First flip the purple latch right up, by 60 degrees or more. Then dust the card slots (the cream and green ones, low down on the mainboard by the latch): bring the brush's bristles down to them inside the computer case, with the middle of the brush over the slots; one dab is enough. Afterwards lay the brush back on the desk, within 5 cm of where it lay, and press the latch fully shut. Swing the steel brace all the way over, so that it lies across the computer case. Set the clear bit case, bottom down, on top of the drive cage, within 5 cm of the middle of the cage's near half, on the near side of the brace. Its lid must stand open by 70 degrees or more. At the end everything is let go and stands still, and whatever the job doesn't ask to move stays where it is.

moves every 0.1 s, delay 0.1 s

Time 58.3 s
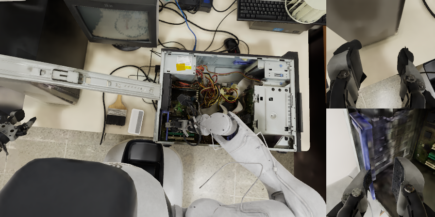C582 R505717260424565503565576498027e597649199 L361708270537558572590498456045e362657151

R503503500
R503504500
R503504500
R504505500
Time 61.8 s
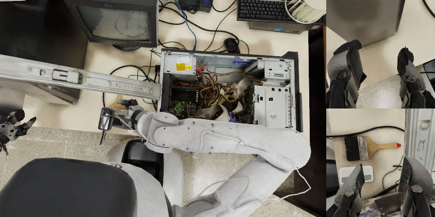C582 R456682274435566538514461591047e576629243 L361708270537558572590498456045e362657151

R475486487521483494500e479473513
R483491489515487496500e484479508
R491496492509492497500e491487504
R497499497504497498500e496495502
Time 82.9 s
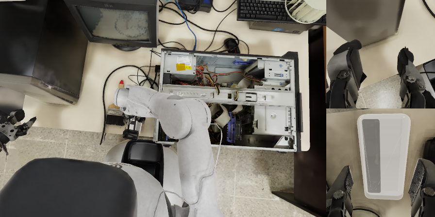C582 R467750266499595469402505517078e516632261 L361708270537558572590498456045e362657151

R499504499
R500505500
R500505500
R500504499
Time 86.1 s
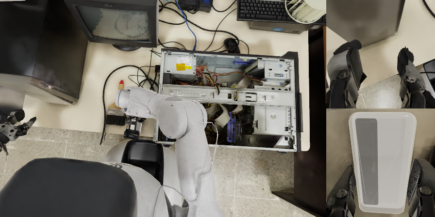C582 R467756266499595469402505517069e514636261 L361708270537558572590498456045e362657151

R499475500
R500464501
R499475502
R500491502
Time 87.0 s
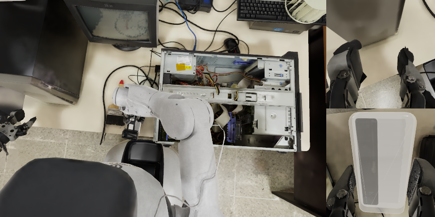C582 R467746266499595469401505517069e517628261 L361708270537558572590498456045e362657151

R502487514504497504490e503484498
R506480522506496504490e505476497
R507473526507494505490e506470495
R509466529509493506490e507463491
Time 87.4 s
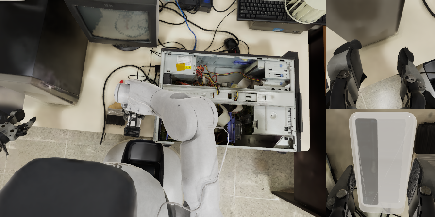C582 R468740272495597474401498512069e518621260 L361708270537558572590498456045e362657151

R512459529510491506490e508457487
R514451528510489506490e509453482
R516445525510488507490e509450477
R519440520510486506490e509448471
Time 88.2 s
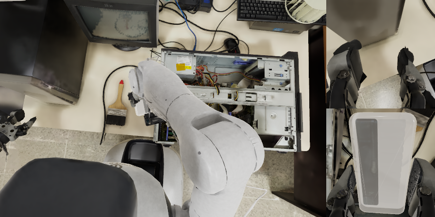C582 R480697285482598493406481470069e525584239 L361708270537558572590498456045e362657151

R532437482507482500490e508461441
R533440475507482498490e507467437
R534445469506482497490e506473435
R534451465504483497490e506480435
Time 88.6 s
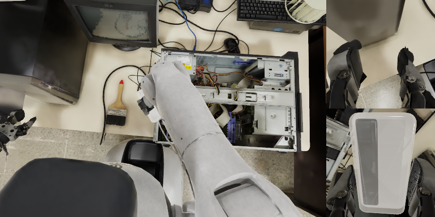C582 R492673276484599495419484444069e528569216 L361708270537558572590498456045e362657151

R535457463504483496490e505487436
R534463462504484495490e505493437
R532469461503486495490e505499440
R529474463503486495490e504503445
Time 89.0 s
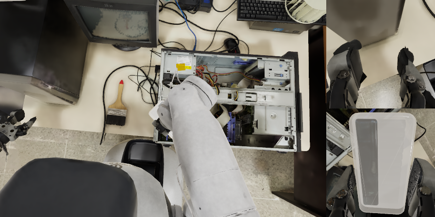C582 R506657260491599495435491425069e530564191 L361708270537558572590498456045e362657151

R527479466503487494490e503506450
R524484471503489495490e503508457
R521489475502491496490e503509465
R517492480501493496490e502508472
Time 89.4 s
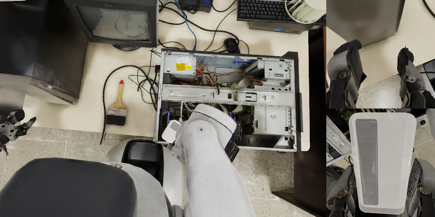C582 R517649246499600497450497414069e531566172 L361708270537558572590498456045e362657151

R512494486501495497490e501507480
R507496493501497499490e501504488
R503498498e500502495
hold
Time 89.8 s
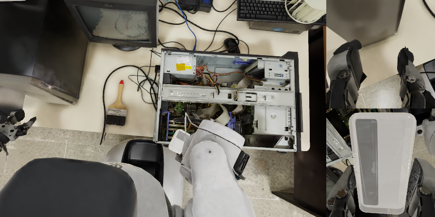C582 R521647241503600498456500410069e532568165 L361708270537558572590498456045e362657151

hold
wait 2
R500501501e499500500
R501502504500502501490e499498504
R502505509500505503490e500496510
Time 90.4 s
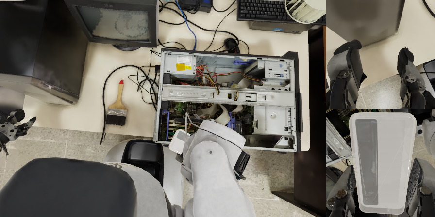C582 R521647241502600498455500411069e532568166 L361708270537558572590498456045e362657151

R503508515500508504490e500495516
R505511520500509505490e500493522
R508515524500511506490e501493527
R513519527500513506490e501493532
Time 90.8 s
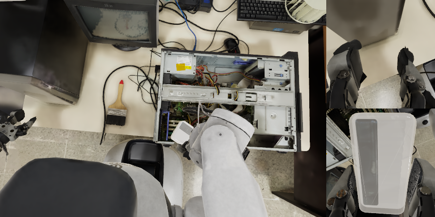C582 R523651248496600499446497416069e532566172 L361708270537558572590498456045e362657151

R519523530501515505490e501494536
R525527533501517504490e501495540
R532532534501517502490e501497545
R540537533502517500490e501500548
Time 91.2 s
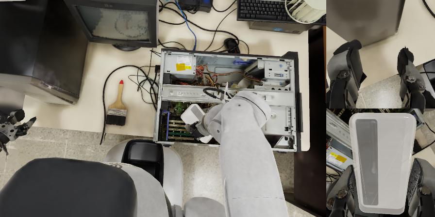C582 R531660261489599504429495430069e532564187 L361708270537558572590498456045e362657151

R548540530503517498490e501503550
R557543526503516495490e500507552
R565545522503514492490e500512554
R572545515503512489490e500516554
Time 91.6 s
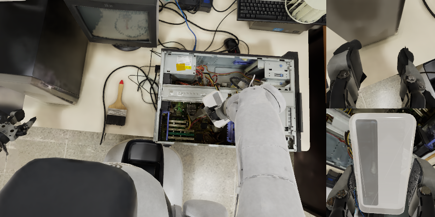C582 R552676274495599512415502448069e533566207 L361708270537558572590498456045e362657151

R577542508503509487490e500521553
R579538502502506485490e499525552
R579534497501502483490e499530551
R577529493500497482490e498534549
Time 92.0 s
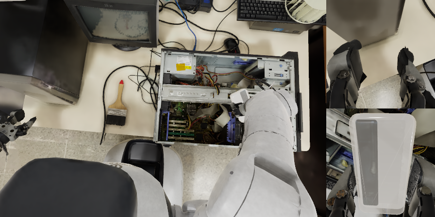C582 R587693279519596519413525458069e532577230 L361708270537558572590498456045e362657151

R572523489498493483490e498537545
R565517488497490483490e497540541
R557512489496487484490e496543538
R547510489493483487490e496545534
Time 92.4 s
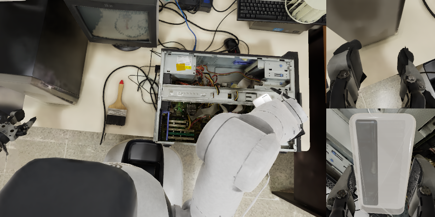C582 R611700276536591521426542448069e532590245 L361708270537558572590498456045e362657151

R539508490491481489490e496546529
R530508491489480491490e495546525
R521508492488479493490e495545521
R512509492487479495490e494544516
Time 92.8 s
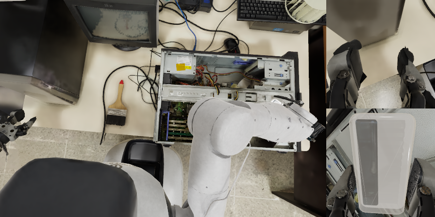C582 R625703273542588522450543425069e530607256 L361708270537558572590498456045e362657151

R506510490486480498490e494542513
R501510489485481500490e495540510
R499510488485483501490e495537507
R496510489486485501490e495533504
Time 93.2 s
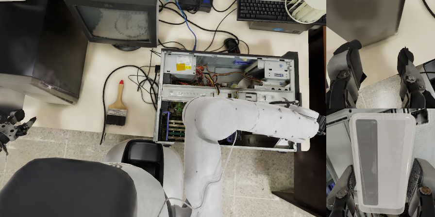C582 R626707269536592515478525406069e528625261 L361708270537558572590498456045e362657151

R494509489487487502490e495528503
R493507489488489502490e496524501
R495505491491492502490e497519501
R496504493493494502490e498514500
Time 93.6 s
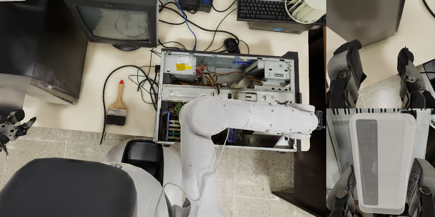C582 R623710265532594507491510401069e526634262 L361708270537558572590498456045e362657151

R498503495496496501490e499509500
R500501498e499504500
hold
hold
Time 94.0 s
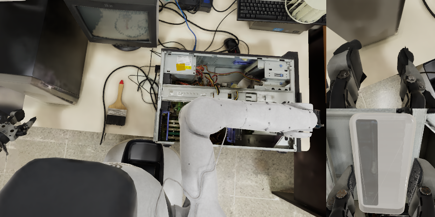C582 R623711264531595503496505400069e526637262 L361708270537558572590498456045e362657151

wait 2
R500502500
R500503500
R500504500
R500505500
R500505500
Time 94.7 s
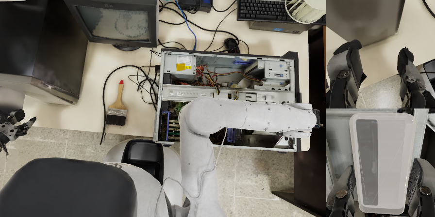C582 R623712264530595504496505400069e526638262 L361708270537558572590498456045e362657151

R500505499
R500503499
R500503499
R501504500
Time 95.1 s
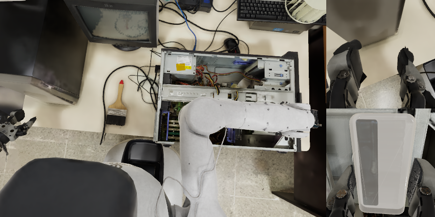C582 R622713264530595504496505400069e526639262 L361708270537558572590498456045e362657151

R501503500
R500503499
R500504499
R500505499
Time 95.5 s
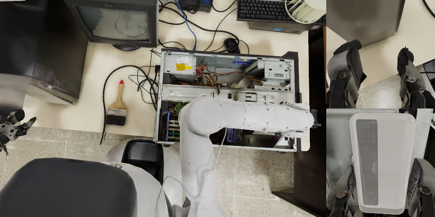C582 R622715264530595504496505400069e526639262 L361708270537558572590498456045e362657151

R500505499
R500503499
R501503500
R500500500
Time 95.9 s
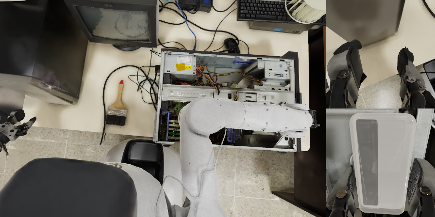C582 R623715264531595504496505400069e526639262 L361708270537558572590498456045e362657151

R500500500
hold
hold
R499501500500500500514
R499501500500500500510
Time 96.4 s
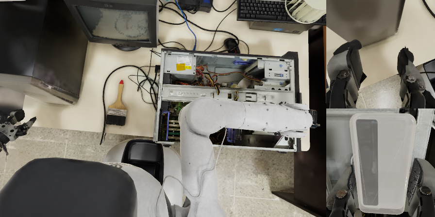C582 R623715264531595504496505400070e526639262 L361708270537558572590498456045e362657151

R500500499500500500507
hold
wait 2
R499496500497500506500
R499492500495500512500
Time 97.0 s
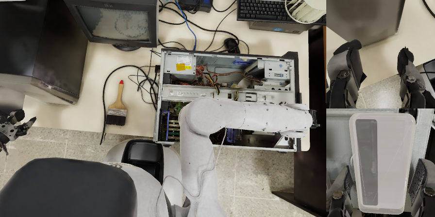C582 R622716264529596503496504400078e527640262 L361708270537558572590498456045e362657151

R502494502498501513500
R504499499499501506500
R503500499
hold
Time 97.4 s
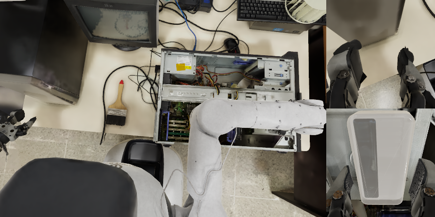C582 R622714264516599500495501400078e534640262 L361708270537558572590498456045e362657151

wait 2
R501492500500500492500
R501484500499500485500
R498476501499500482500
R499473500499500482500
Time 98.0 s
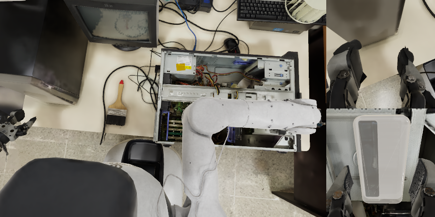C582 R623709264534594499494502400078e526639262 L361708270537558572590498456045e362657151

R498483500499500491500
R498494500
hold
hold
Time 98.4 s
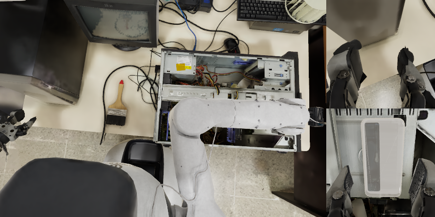C582 R623705264543591500494502400078e518637262 L361708270537558572590498456045e362657151

hold
R500500500510520500500
R500500500519540500500
R499500500522546501500e505470499
R499500501522546501500e506468498
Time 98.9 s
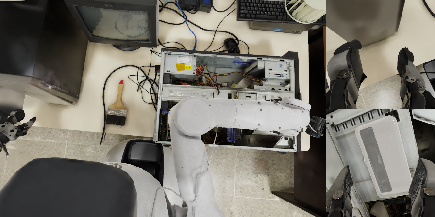C582 R624704264544590499458520412078e518634262 L361708270537558572590498456045e362657151

R497501502524547501500
R497501502523546501500
R498501499521545501500e504483498
R499501500522546501500e508470496
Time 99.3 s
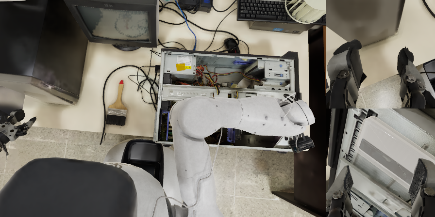C582 R624704264543590500414541470078e520626261 L361708270537558572590498456045e362657151

R497501501524548502500
R496501501524549502500
R496502501525550502500e518459488
R496502502525548502500e520461486
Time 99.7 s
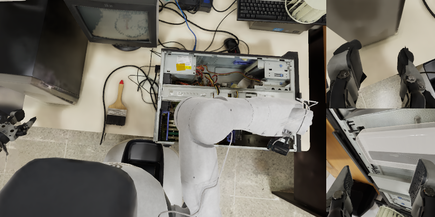C582 R624704263544590499425538554078e525613258 L361708270537558572590498456045e362657151

R495501504524547502500
R496501503523546501500
R497501504523545501500
R498501502523546501500e517480488
